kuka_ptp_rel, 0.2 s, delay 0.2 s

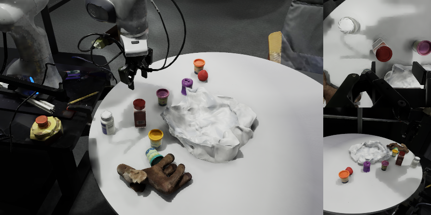R joints -2 -11 -8 -153 4 141 9, 404 -57 196, 0 8 -100, 38 92 7, 66. Camera 701 -905 906, -18 71 -68, 97 25 0

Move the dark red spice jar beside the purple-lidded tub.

PTP_REL {A1 -0.13, A2 0.63, A3 0.22, A4 -0.18, A5 -0.51, A6 0.85, A7 1.48}
GRIP(66.6)
